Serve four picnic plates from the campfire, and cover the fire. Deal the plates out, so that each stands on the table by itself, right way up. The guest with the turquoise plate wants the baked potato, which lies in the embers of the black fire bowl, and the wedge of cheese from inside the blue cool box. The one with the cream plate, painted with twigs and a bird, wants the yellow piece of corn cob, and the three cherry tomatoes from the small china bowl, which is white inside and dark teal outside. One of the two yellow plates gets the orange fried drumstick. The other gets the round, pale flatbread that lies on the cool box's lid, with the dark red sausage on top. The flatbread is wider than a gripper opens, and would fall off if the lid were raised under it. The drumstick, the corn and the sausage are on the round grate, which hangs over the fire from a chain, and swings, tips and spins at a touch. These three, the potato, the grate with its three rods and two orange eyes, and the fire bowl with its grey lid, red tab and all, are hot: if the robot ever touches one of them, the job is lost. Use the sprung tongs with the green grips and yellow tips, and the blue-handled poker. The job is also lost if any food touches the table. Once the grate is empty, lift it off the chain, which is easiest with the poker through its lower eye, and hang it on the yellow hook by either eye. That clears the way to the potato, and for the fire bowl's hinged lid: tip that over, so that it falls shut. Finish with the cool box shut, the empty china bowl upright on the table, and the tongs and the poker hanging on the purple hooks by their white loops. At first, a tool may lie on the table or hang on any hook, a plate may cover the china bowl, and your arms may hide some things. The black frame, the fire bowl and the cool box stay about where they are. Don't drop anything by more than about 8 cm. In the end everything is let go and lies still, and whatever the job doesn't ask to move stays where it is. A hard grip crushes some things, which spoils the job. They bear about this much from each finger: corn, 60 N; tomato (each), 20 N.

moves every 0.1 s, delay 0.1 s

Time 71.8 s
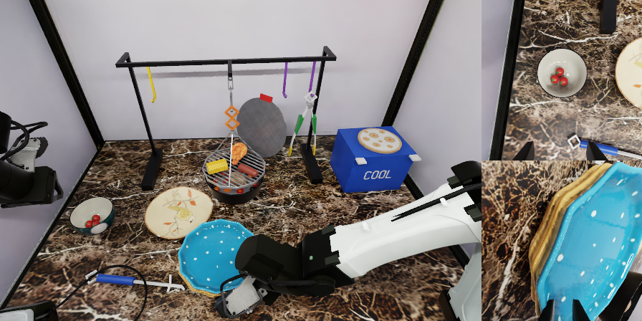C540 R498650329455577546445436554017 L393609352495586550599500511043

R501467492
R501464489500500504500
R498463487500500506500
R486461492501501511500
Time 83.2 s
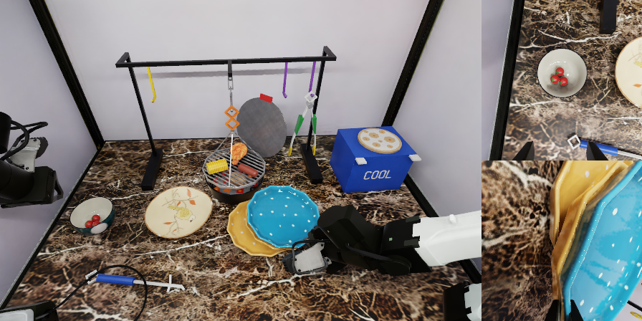C540 R537650348463571560467429563009 L393609352495586550599500511043

R533548480487503487492
R540555472483502483492
R538552473483502484514
R538550475484502484510
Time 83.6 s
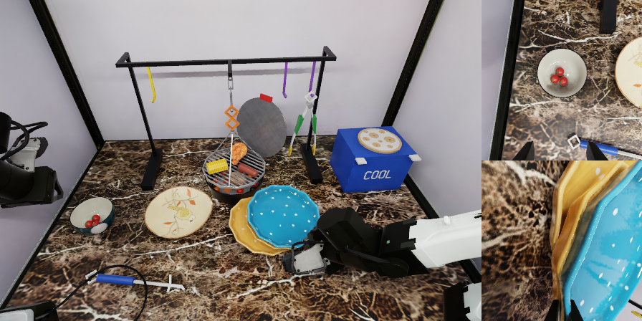C540 R537652349464570561468429562009 L393609352495586550599500511043

R536545476485503485509
R533537478488503487500
R533531476489503488500
R532526475490503488500
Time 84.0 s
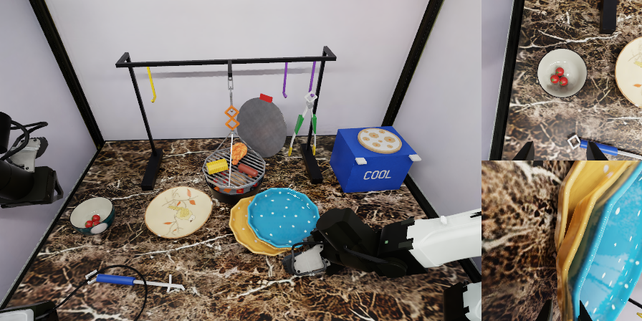C540 R538653349464571560468430564019 L393609352495586550599500511043

R533521474490503489500
R533519473491503489500
R533519475491503488500
R533519477492504488500
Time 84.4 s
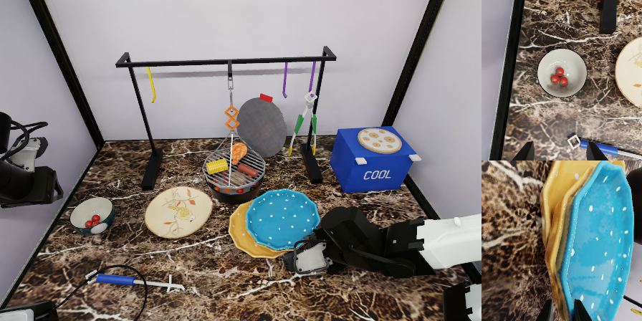C540 R538649347461569561471428563019 L393609352495586550599500511043

R531523479491504488500
R529525481491503488500
R527528483492503488500
R525528484492503488500
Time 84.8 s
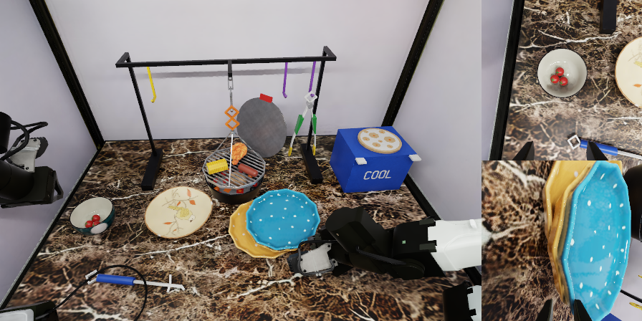C540 R540647346463570561471429564019 L393609352495586550599500511043

R522525487493503490500
R520522488494503492500
R518520490495502493500
R514515492496501494500
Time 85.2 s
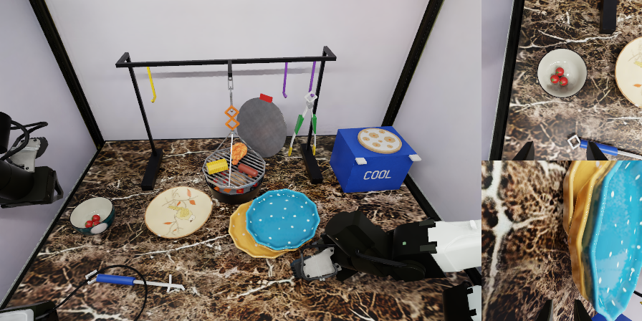C540 R543651343468574558468433567019 L393609352495586550599500511043

R507507496498501497500
hold
hold
R498499501
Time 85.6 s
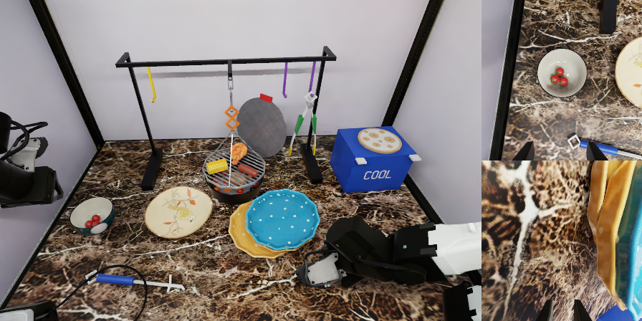C540 R546654342472578557466437570019 L393609352495586550599500511043

R498499501
R498499501
R498499501
R498499501
R498499501
R498499501
R498499501
R498499501
R498498501
R498498501
R499499501
hold
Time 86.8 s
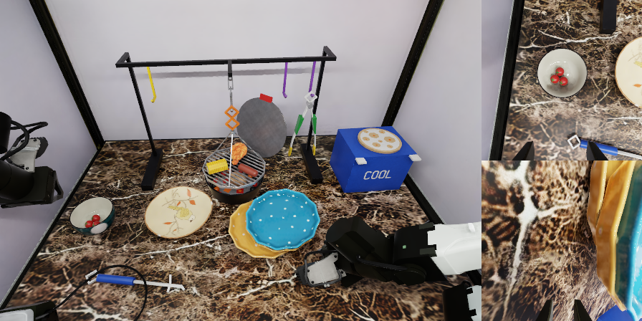C540 R546654342472577557466437570019 L393609352495586550599500511043

R508494496499500495500
R517489492498501489500
R506471492498498484500
R489450495500495482500
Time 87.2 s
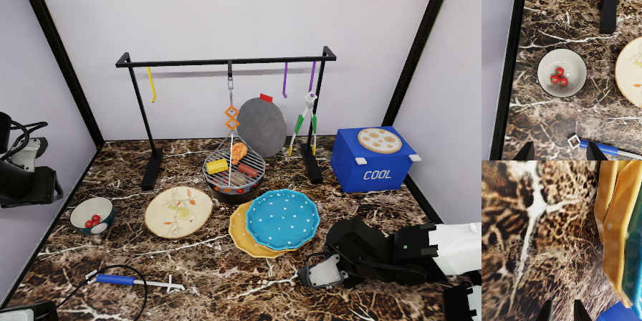C540 R548654340475579556462439570019 L393609352495586550599500511043

R477451501501495487500
R482469502500496490500
R495491502499498490500
R499496501499498492500
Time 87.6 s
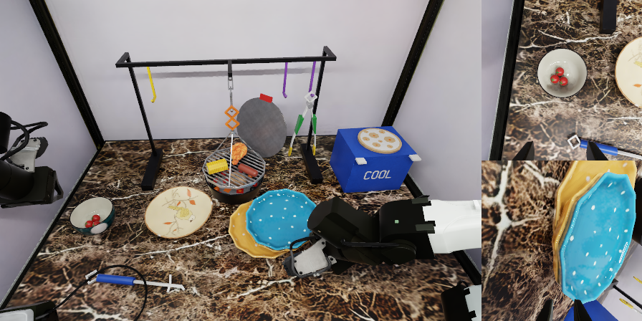C540 R538640341477579556455440566019 L393609352495586550599500511043

R493491503500498496500
R493489503
R495493504
R498498504
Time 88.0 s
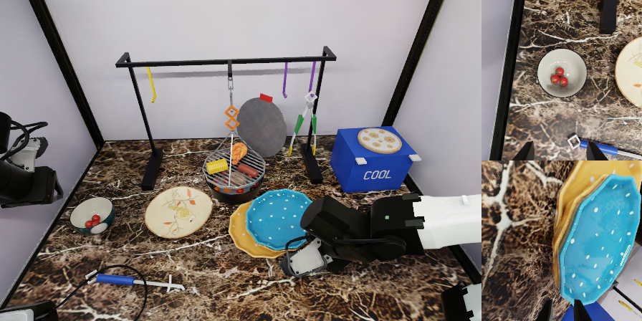C540 R537640342480581556453442566019 L393609352495586550599500511043

R499501505
R498502507500500499500
R498502508
R498502507
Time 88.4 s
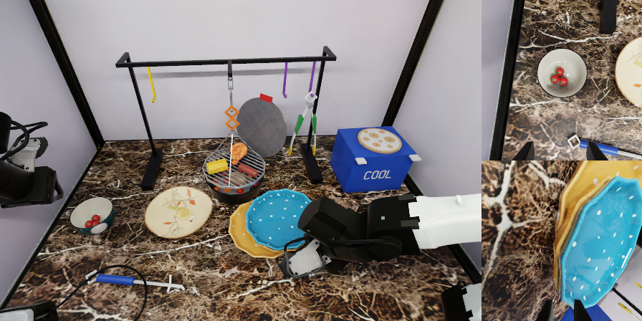C540 R537641342480581555451443566019 L393609352495586550599500511043

R499501506
R500500504
R501500502
R502500502
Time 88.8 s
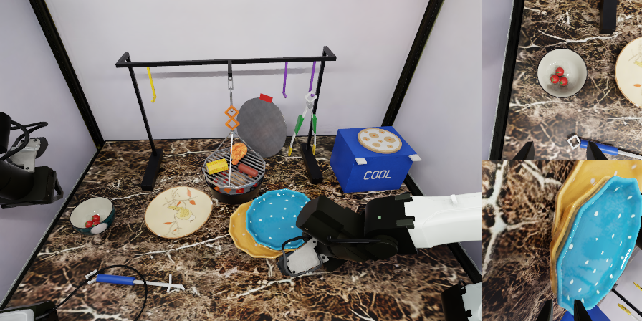C540 R536642343480580556452442566019 L393609352495586550599500511043

R502500502
R502500502
hold
hold
hold
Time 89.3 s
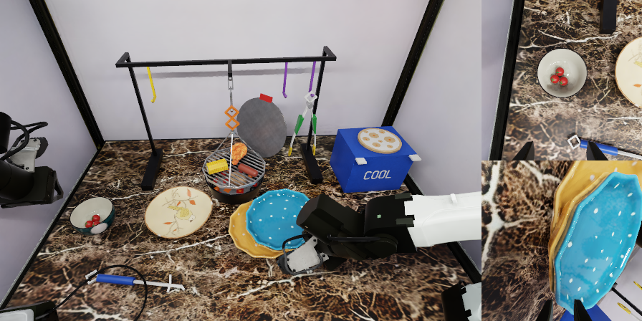C540 R536642344481580556452442566019 L393609352495586550599500511043

hold
hold
R499504503
R498507506
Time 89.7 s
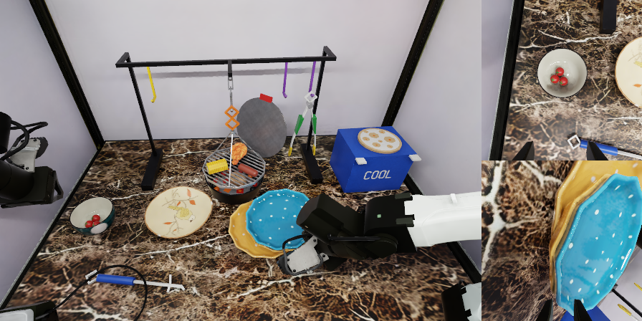C540 R536642344480581556451443566019 L393609352495586550599500511043

R497510508
R496510508
R495509507
R497507505
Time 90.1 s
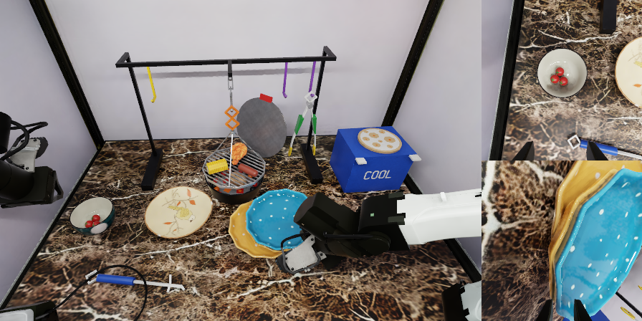C540 R536644346482581555451444567019 L393609352495586550599500511043

R498508505
R499510504
R499512505
R500512503
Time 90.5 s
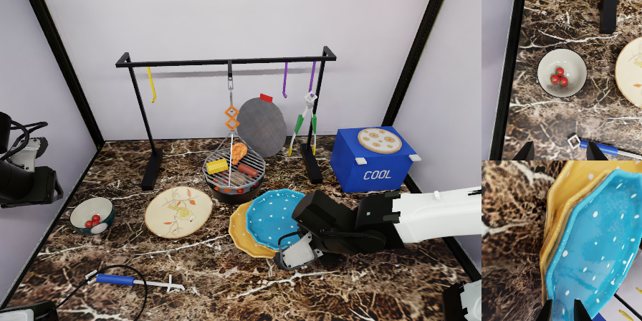C540 R534645348480581556452442566019 L393609352495586550599500511043

R502512501
R504511499
R505510499499500498482
R505510499499500498482
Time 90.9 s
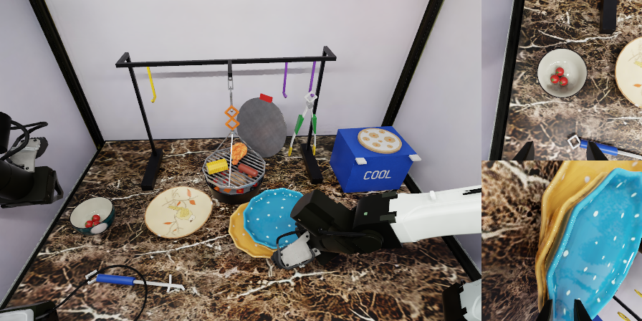C540 R534645349479580556452442566015 L393609352495586550599500511043

R504509499500500499491
R503507499
R502505498
R503504498
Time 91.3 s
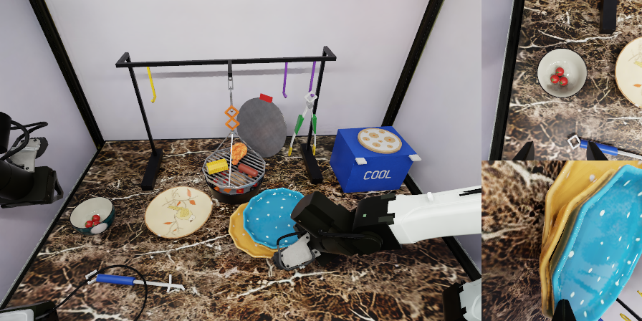C540 R534647349479580556452442565000 L393609352495586550599500511043

R504504498
R504503498
R504503497
R504503497
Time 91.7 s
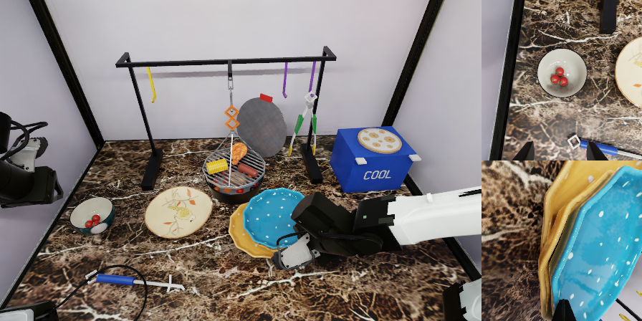C540 R534647349478580556452441565000 L393609352495586550599500511043

R504503498
R505503498
R505503498
R504503498
R504503498
R504503498
R504503498
R503502498
R502501498
R502501499
R502501499
R502501499
R501501498
R502501499
R502501499
R502501500
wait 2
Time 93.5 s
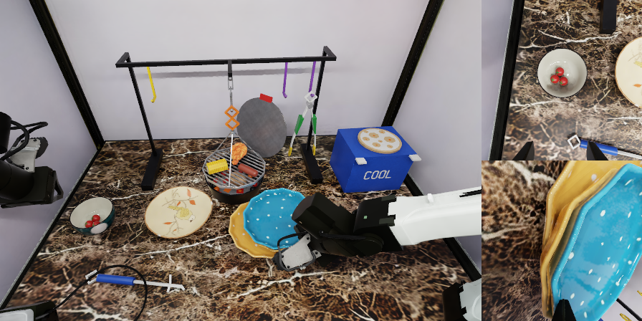C540 R534647349479580556452441565000 L393609352495586550599500511043

hold
R501496496
R502492493
R503490493499499500520
R502489494500497502520
R499490496500498503517
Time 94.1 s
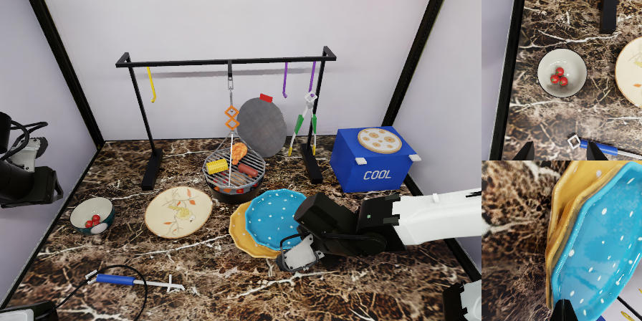C540 R536646348480580556451442565010 L393609352495586550599500511043

R499495496
R497498498
R485489505503499506500
R484487506504499507500
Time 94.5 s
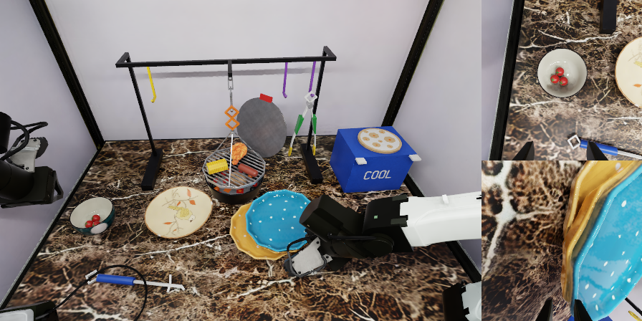C540 R540647345483583553448447567019 L393609352495586550599500511043

R484488506504499507500
R485488506504499507500
R485488506504499507500
R486489506503499506500
R489490506503500505500
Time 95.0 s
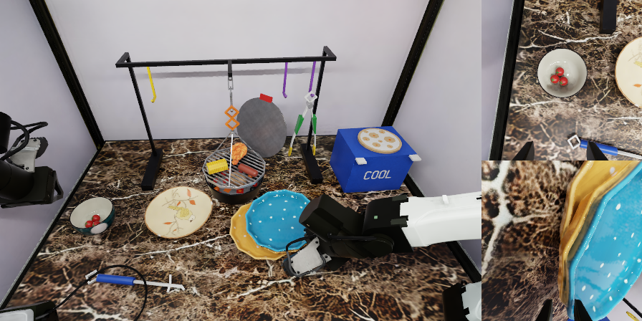C540 R539647346481583553448446566019 L393609352495586550599500511043

R491491504502500504500
R494493504502500503500
R496495503
R499497501
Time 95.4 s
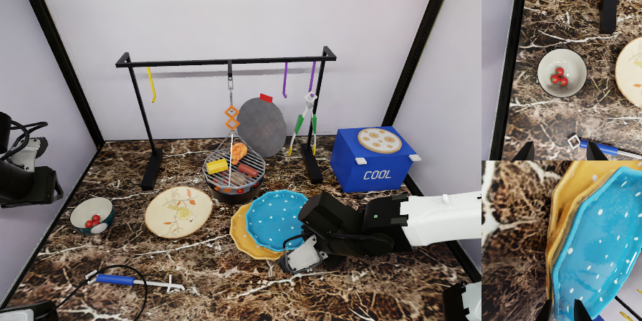C540 R536645347478581555450442565019 L393609352495586550599500511043

hold
hold
hold
hold
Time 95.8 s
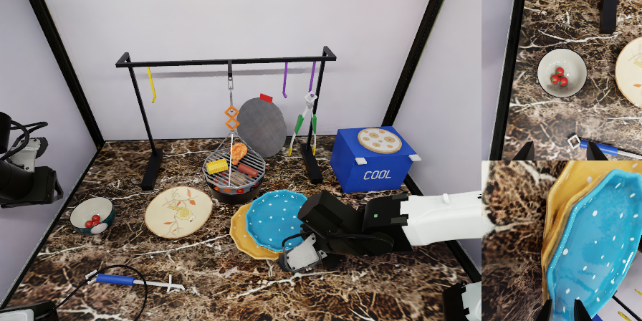C540 R536644347477580555450442564019 L393609352495586550599500511043

hold
hold
hold
hold
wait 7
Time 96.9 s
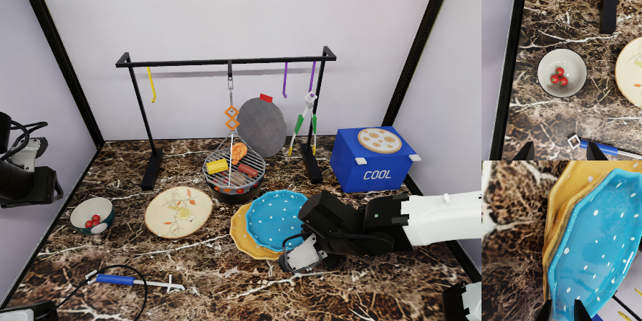C540 R536644347477580555450442564019 L393609352495586550599500511043

R501503498
R501504496
R501506494501501499507
R503508493501501499507
R504508495501502500505
R506509497
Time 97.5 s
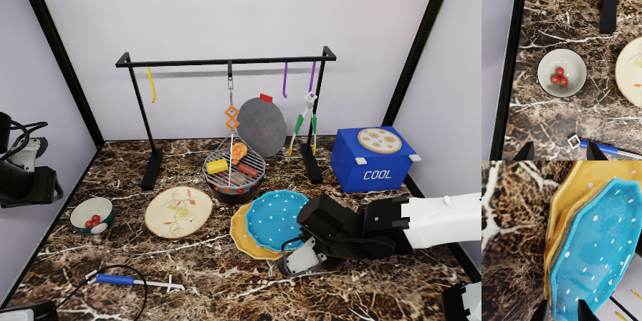C540 R535644345477580556449441563026 L393609352495586550599500511043

R506511499
R506513500
R505515501
R505517502
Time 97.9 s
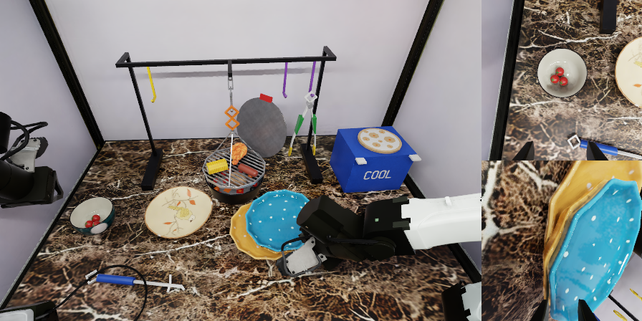C540 R535644345477579557449441562026 L393609352495586550599500511043

R505516502
R506516501
R506516501498502498486
R506517502498502498486
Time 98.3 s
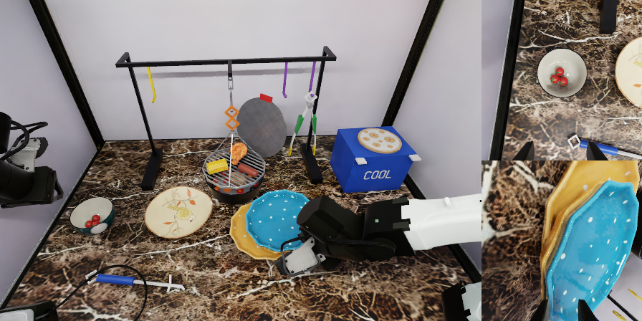C540 R534644345476578557450439562024 L393609352495586550599500511043

R506518503498502498490
R505518503498502498500
R505518504498501498500
R505518504498501498500
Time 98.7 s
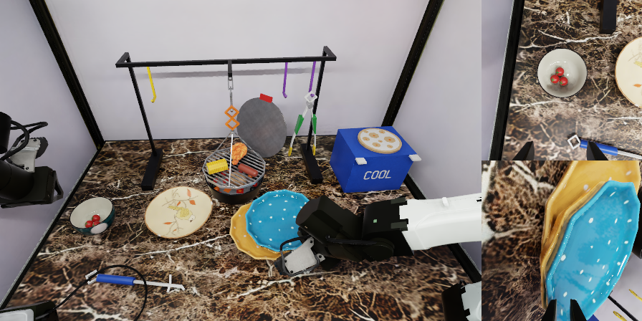C540 R534644346476579557450440562013 L393609352495586550599500511043

R505517503
R504517501
R505516500498501498500
R505516500498501498500
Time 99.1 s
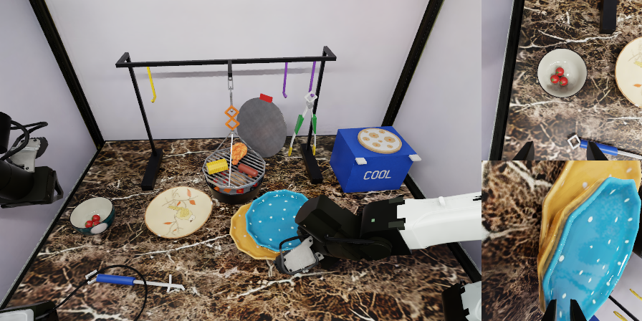C540 R534645347476578557451439562013 L393609352495586550599500511043

R505516500498501498500
R505516500498500498500
R505515499498500498500
R506511498
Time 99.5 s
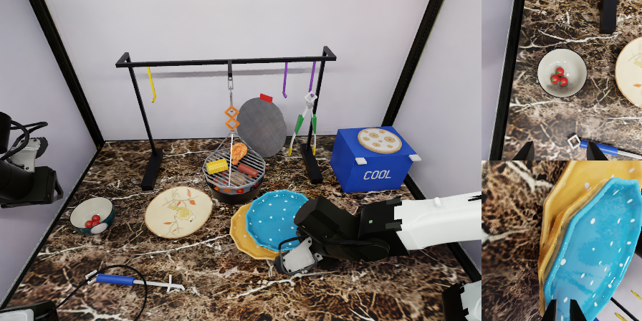C540 R533646347476578558451439562013 L393609352495586550599500511043

R506510496497500497500
R506509495497500497500
R506508495497500496500
R506508495497499496500
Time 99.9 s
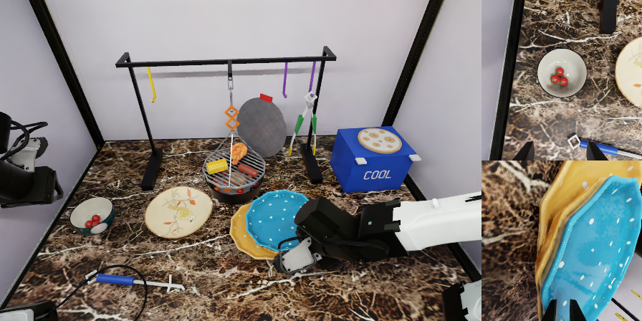C540 R533646348475577558452438562012 L393609352495586550599500511043

R507508495497499496500
R507507496497500496500
R506506496498500497500
R505505497498500497500
R505505497498500497500
R505505497498500497500
R507501496498500496500
R509498494497501495500
R510492493497501495500
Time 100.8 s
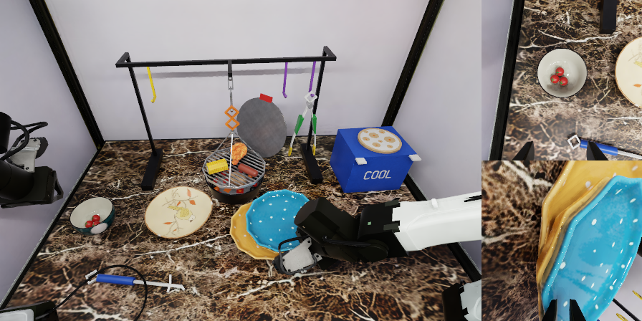C540 R534647348476578558452439562012 L393609352495586550599500511043

R509485492498502496500
R506478491
R503473489500501501505
R501479489501500503529
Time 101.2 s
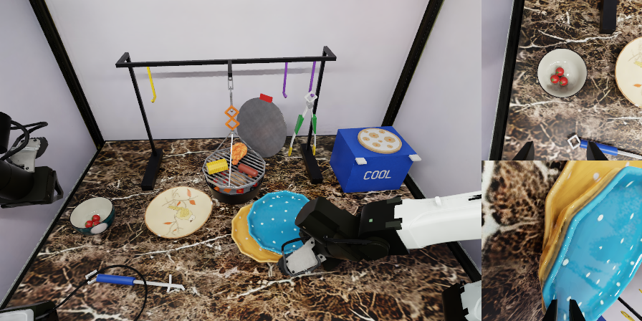C540 R536646346481580556449443564012 L393609352495586550599500511043

R500487490501499504528
R498491494501500504517
R489485502504500508500
R482478506506501511500
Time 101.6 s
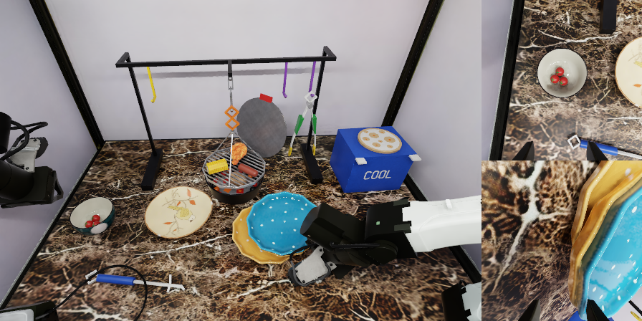C540 R542648341486585552444451566040 L393609352495586550599500511043

R480476508507501512500
R480476508507501512500
R480476508507501512500
R480477508507501512500
R482479509506501511500
